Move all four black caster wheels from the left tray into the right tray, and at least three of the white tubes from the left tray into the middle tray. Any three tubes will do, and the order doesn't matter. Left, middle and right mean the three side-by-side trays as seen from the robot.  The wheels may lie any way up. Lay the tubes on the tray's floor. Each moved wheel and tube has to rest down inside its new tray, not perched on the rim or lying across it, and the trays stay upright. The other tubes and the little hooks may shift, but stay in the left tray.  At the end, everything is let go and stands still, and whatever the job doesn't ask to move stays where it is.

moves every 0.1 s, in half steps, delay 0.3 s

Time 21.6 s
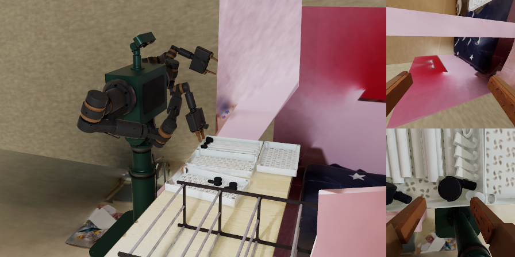C520 R513687722527595486468496405044e471649665 L537608815589535469468594514072e439613900

R507520495494488508500
R507520495
R505522496e487522505
R503524497e485524505
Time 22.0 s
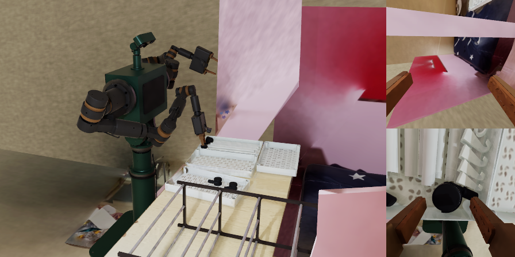C520 R515691721520597484483487402044e470650667 L537608815589535469468594514072e439613900

R498516501500500500479
R500504500500500500479
R500500500500500500488
R500500500500500500489
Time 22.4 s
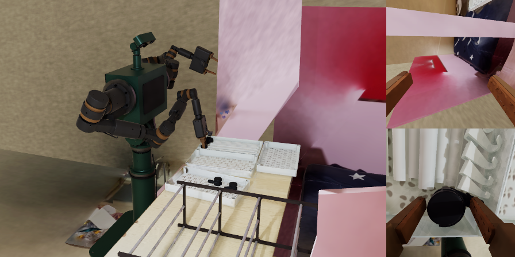C520 R516695720520597483483487402044e469652668 L537608815589535469468594514072e439613900

R500500500500500500489
R500474500
R500450500
R507426472
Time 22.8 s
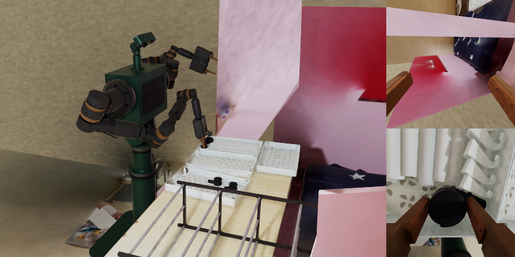C520 R516696720520596483483487402035e469652668 L537608815589535469468594514072e439613900

R512410445
R512446462e510494488
R506486492e497506503
R497502503
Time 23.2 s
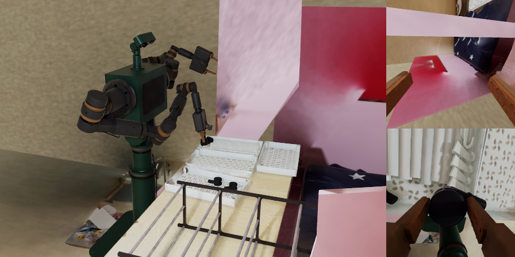C520 R517684716520597483484486402035e471649667 L537608815589535469468594514072e439613900

hold
hold
R502502489500502500490e503504490
R509506461503510501490e512510464
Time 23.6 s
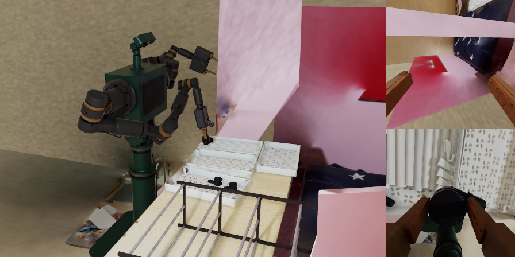C520 R518680712521596483483486402035e472648664 L537608815589535469468594514072e439613900

R515512422505518502490e523518428
R516516386505524502490e526524395
R514516355503528501490e526526370
R504514333503530501490e517524352
R489510321501532502490e504520339
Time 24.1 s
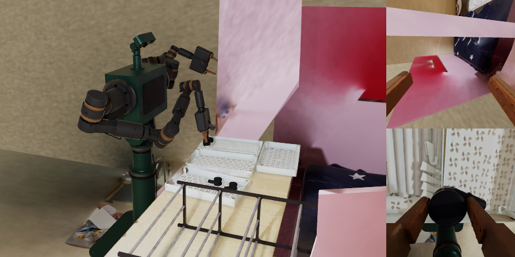C520 R519681702518597484475489404035e475651654 L537608815589535469468594514072e439613900

R473506318498532501490e491512338
R461502325497530499490e477508342
R454498342495528498490e466502359
R450496367495522498490e464498383
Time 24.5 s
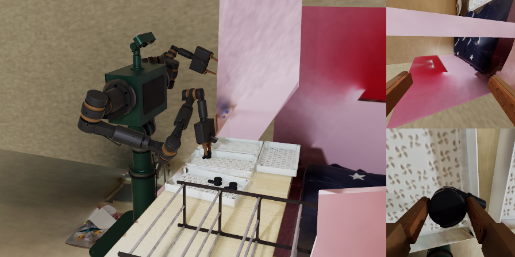C520 R518684667512598482455490411035e477655624 L537608815589535469468594514072e439613900

R458496400496516499490e466496412
R473498442496510499490e480496450
R490498478e491498482
R499500496
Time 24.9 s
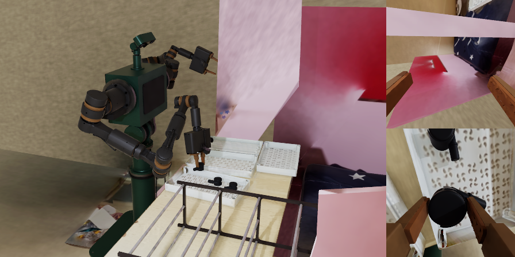C520 R508684637510597477439488422035e472656598 L537608815589535469468594514072e439613900

hold
hold
hold
R499512498
